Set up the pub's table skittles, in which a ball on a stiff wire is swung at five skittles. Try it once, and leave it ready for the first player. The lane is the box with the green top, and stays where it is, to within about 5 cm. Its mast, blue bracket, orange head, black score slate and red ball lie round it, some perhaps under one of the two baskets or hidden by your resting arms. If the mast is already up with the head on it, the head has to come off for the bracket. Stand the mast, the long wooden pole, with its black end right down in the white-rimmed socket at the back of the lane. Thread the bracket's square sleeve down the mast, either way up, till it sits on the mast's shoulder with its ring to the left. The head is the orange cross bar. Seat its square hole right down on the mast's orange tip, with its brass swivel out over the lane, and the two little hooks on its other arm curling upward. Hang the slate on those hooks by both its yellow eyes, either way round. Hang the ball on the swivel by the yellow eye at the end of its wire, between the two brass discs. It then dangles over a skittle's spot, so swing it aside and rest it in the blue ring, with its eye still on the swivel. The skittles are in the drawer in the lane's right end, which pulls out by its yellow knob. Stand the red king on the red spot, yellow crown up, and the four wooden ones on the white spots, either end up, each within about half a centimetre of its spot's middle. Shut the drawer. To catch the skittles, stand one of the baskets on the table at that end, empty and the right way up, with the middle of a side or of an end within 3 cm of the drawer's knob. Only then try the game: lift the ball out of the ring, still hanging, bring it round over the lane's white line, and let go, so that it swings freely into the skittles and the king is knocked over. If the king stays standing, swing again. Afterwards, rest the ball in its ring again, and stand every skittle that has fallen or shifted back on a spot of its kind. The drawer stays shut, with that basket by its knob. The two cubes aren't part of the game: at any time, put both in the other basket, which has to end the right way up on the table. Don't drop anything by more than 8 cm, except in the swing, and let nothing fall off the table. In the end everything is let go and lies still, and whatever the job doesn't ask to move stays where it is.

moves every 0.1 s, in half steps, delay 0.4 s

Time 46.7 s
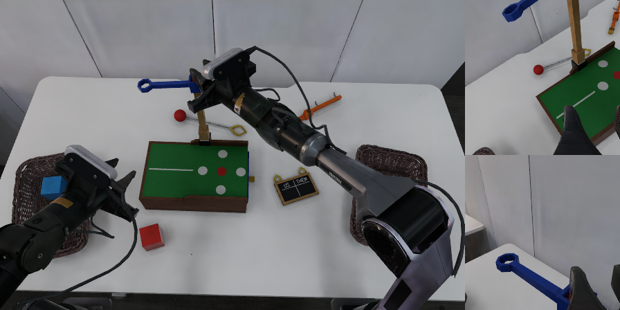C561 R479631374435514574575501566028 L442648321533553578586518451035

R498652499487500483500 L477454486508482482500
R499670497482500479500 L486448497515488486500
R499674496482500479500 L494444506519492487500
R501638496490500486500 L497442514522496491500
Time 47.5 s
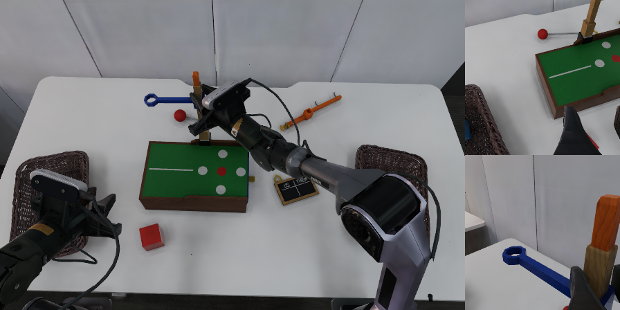C561 R478655374434514574575501567028 L435651311526562574594500467035

R501544496 L500458513516500495500
R501534496 L502476507510500497500
R501528498 L502490501
R501516498
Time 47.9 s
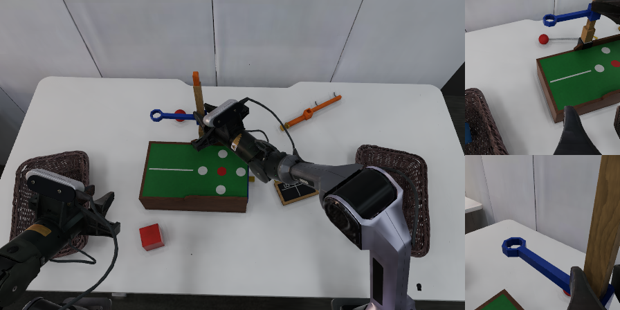C561 R478670373434517573575501566028 L434647312526557578595500468035

R503506497
R503504497
R503504497
R503504497
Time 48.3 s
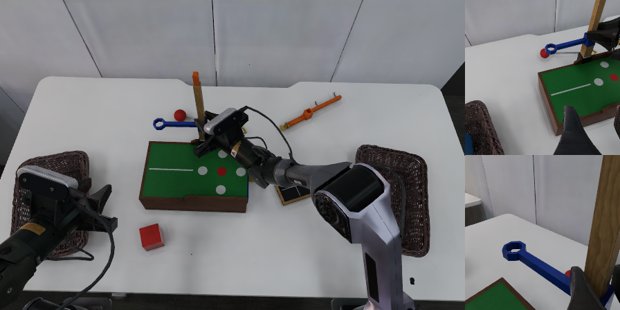C561 R478675373434516574575501567028 L434644313527553581595500468035

R503504497
R503504497
R503504497
R501504498
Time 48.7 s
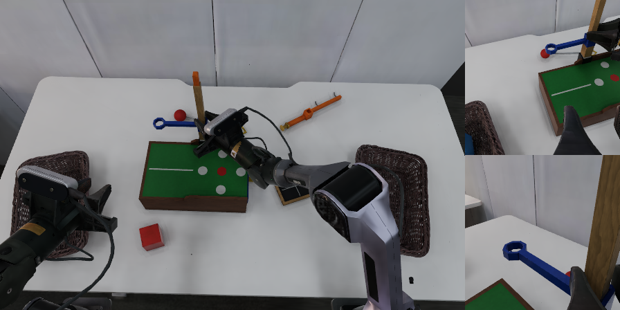C561 R478675373434516574575501567028 L434644313527553581595500468035

hold
hold
R514492484501500498507
R528484467501500498507
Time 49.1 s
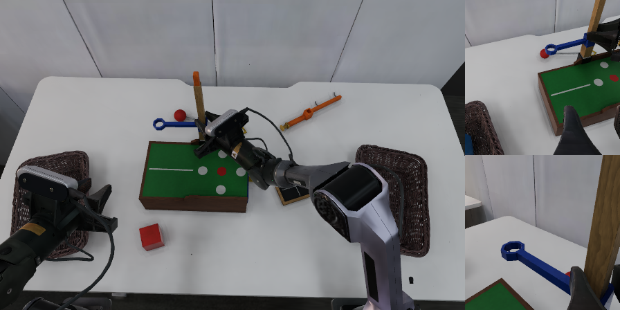C561 R478675373434515574575500567028 L435644313527553581595500468035

R556480472498506493509
R577472486497512490505
R592484529496520482500
R598504565492526474500
R606524580485530470500
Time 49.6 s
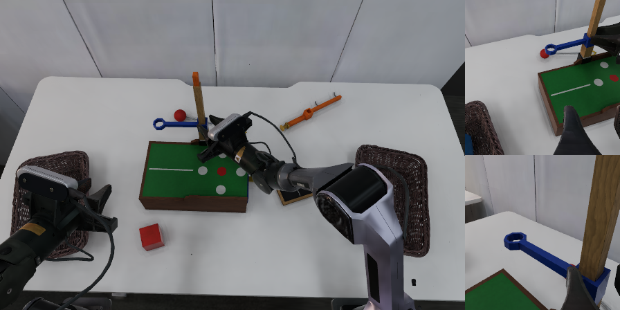C561 R483676369435519574575499566037 L435644313527553581595500468035

R611524584483530469500
R614524575479528470505
R619526568476526471505
R622532558471522473500
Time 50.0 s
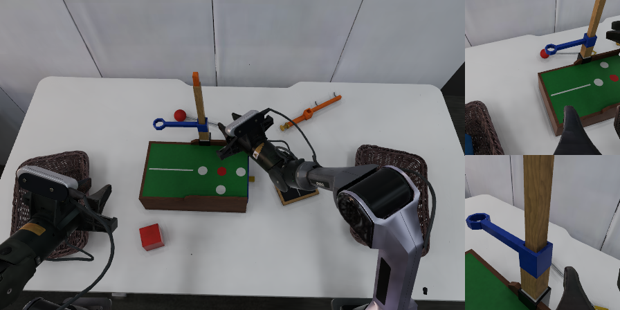C561 R499679376448532580582491557039 L435644313527553581595500468035

R624534551466520476500
R624538546463516479500
R620542545460514482500
R617546542458510488500
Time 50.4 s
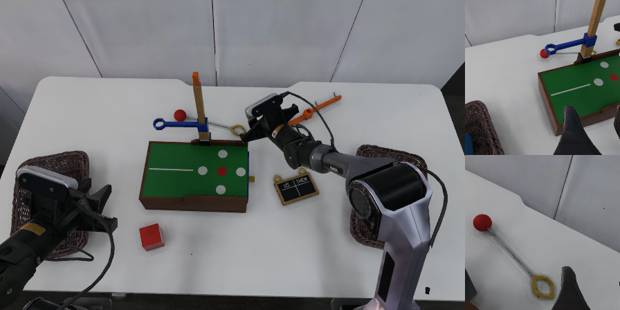C561 R520685387468550580588483545043 L435644313527553581595500468035

R614548539456504492500
R603542527458500498500
R596534516461496504500
R581524504465492509500
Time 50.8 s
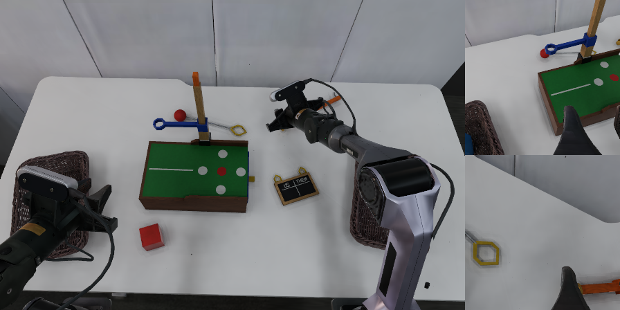C561 R541694394483571569589482541043 L434644313527553580595500468035

R568514500471488511500
R550504496477488511500
R538498494483488511500
R518492496490492509500
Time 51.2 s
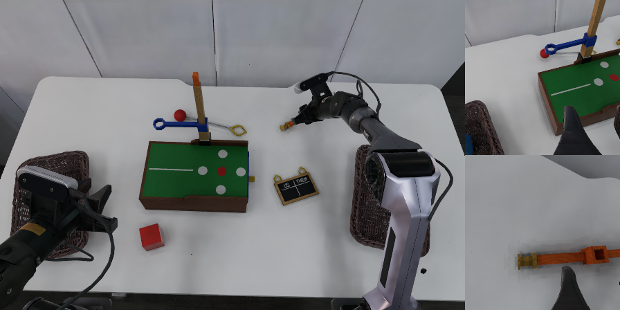C561 R559702398482585550589492544043 L434644313527553580595500468035

R502488501496496505500
R490484503
R490482505
R490482505
